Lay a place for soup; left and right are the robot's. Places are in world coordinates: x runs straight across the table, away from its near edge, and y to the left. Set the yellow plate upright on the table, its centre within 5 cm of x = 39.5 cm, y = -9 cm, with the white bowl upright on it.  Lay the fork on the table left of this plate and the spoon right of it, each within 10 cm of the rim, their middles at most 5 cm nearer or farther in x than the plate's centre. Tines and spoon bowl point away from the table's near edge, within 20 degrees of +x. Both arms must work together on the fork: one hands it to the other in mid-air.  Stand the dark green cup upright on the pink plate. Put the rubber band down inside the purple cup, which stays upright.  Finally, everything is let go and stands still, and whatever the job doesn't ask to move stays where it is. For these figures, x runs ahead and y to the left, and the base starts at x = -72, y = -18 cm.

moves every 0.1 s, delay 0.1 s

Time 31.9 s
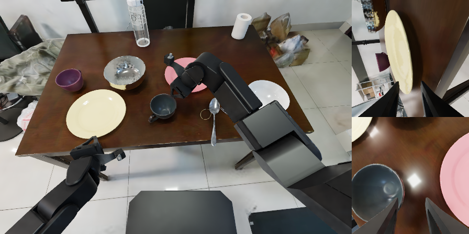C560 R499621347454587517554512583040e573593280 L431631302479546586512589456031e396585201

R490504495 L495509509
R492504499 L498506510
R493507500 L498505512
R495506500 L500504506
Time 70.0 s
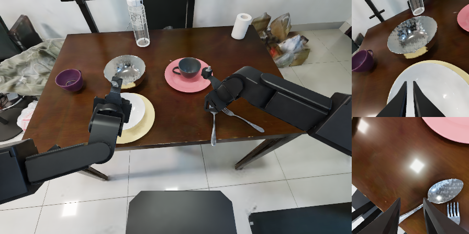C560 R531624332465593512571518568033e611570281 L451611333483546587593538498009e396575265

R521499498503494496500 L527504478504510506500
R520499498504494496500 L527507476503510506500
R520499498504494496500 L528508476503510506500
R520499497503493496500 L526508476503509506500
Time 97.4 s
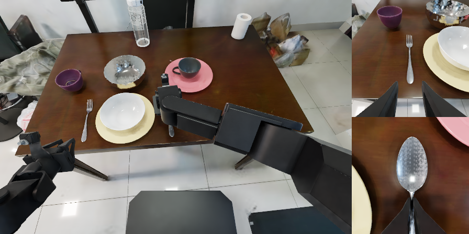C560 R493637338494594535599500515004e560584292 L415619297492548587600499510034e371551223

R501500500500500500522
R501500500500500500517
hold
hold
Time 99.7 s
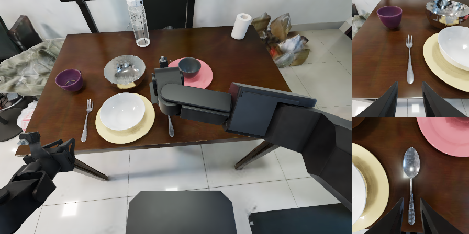C560 R493617335494594534599501515024e563573300 L415619297492548587600499510034e371551223

hold
hold
hold
hold
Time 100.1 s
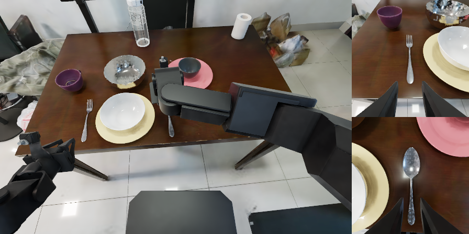C560 R493617335494594535599501515024e563573300 L415619297492548587600499510034e371551223

hold
hold
hold
hold
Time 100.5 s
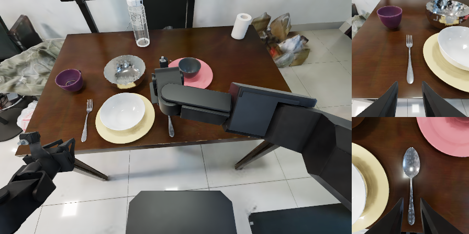C560 R493617335494594535599501515024e563573300 L415619297492548587600499510034e371551223

done
